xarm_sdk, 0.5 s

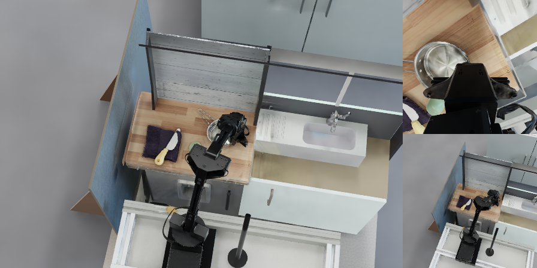R 317 -85 37, -2 0 -100, -53 -85 1, 6. Camera -431 -105 1793, 39 6 -92, 16 -99 0
arm.set_servo_cartesian([316.9, -85.1, 36.6, 179.2, 1.1, -32.1])
arm.set_gripper_position(84)

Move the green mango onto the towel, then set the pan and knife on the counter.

arm.set_servo_cartesian([316.0, -109.2, 37.3, 179.4, -0.6, -35.2])
arm.set_gripper_position(0)
